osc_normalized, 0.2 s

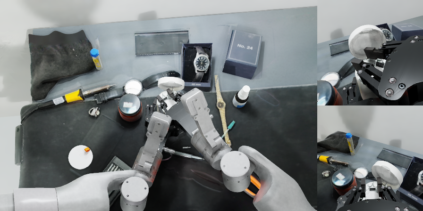R 437 -30 111, 81 48 -34, 51 -86 0, 22. L 426 -35 49, 86 -40 -32, -42 -91 0, 69. Camera 113 21 1066, 31 -3 -95, -10 -100 0

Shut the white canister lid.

[-0.065, -0.069, 0.116, -0.064, 0.065, 0.122, 0.36, -0.082, 0.035, 0.034, 0.000, 0.000, 0.000, -1.00]
